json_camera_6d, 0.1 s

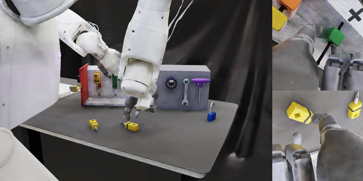R -11 92 894, -25 89 37, -62 15 -77, 35, tips -45 -77 198, -42 -119 196, -23 -77 97, -3 -80 91, 15 -86 82. L -94 -59 1139, -1 35 94, 98 20 -6, 32, tips -44 79 198, -42 117 197, -20 77 100, 0 78 93, 19 82 85. Camera 397, 0 -96 -29
{"right": {"position": [-0.011, 0.092, 0.894], "rotation": [0.740, 0.426, -0.521, -0.624, 0.145, -0.768], "gripper": 0.035, "thumb": [-0.045, -0.077, 0.198], "index": [-0.042, -0.119, 0.196], "middle": [-0.023, -0.077, 0.097], "ring": [-0.003, -0.080, 0.091], "little": [0.015, -0.086, 0.082]}, "left": {"position": [-0.094, -0.059, 1.139], "rotation": [0.206, -0.915, 0.346, 0.979, 0.195, -0.065], "gripper": 0.032, "thumb": [-0.044, 0.079, 0.198], "index": [-0.042, 0.117, 0.197], "middle": [-0.020, 0.077, 0.100], "ring": [0.000, 0.078, 0.093], "little": [0.019, 0.082, 0.085]}}

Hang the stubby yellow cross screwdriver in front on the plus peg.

{"right": {"position": [-0.011, 0.092, 0.894], "rotation": [0.740, 0.427, -0.520, -0.624, 0.145, -0.768], "gripper": 0.038, "thumb": [-0.045, -0.078, 0.198], "index": [-0.042, -0.119, 0.196], "middle": [-0.023, -0.077, 0.098], "ring": [-0.003, -0.080, 0.091], "little": [0.015, -0.087, 0.082]}, "left": {"position": [-0.095, -0.059, 1.139], "rotation": [0.204, -0.915, 0.348, 0.979, 0.194, -0.064], "gripper": 0.035, "thumb": [-0.043, 0.079, 0.198], "index": [-0.042, 0.117, 0.197], "middle": [-0.020, 0.077, 0.100], "ring": [0.000, 0.078, 0.093], "little": [0.019, 0.082, 0.085]}}
